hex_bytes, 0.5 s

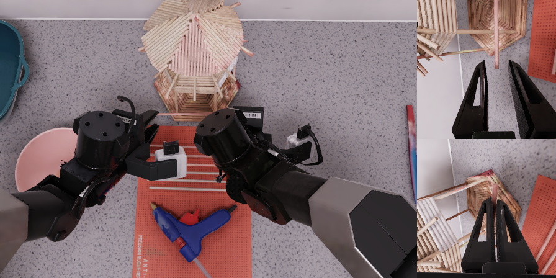R 76 777 282, 8 65 76, 1 76 -65, 3. L -81 764 266, 41 59 69, -1 76 -65, 24. Camera 857, 2 95 30, 100 -2 0

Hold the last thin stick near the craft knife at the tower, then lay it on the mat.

77D7E9802800800800FFF800800800800800800C06
